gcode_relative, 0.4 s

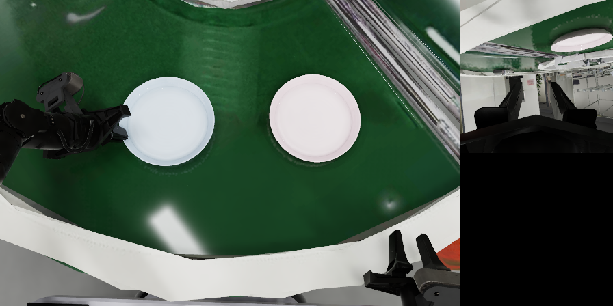R 204 -297 130, 91 -1 -42, 6 99 10, 36. L 362 202 46, 21 -44 -87, -38 79 -48, 4. Camera 153 8 865, 22 -1 -97, 6 -100 3

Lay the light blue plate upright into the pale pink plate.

T1 G91 G1 X55.9 Y4.4 Z3.5 A10.4 B21.3 C2.9 S35.6
T2 G91 G1 X19.5 Y-104.0 Z20.6 A-0.5 B0.0 C-1.9 S0.0
